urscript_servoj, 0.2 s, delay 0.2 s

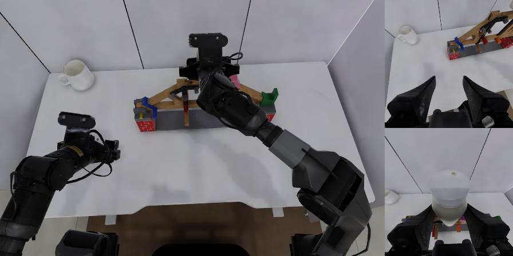R joints 51 112 -109 -48 55 60, 442 -1 328, 84 5 -53, 6 -100 0, 56. L joints -9 50 -45 -1 50 2, 240 267 249, 60 -11 -79, -16 -99 1, 59. Camera -5 23 834, 44 2 -90, 1 -100 -2
servoj([0.8905, 1.9567, -1.9099, -0.8405, 0.9644, 1.0518]) # right
rq_move(112) # right
servoj([-0.1555, 0.8776, -0.7847, -0.0259, 0.8695, 0.0312]) # left
rq_move(103) # left

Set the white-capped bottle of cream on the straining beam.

servoj([0.8894, 1.9577, -1.8661, -0.8680, 0.9386, 1.0946]) # right
rq_move(216) # right
rq_move(101) # left
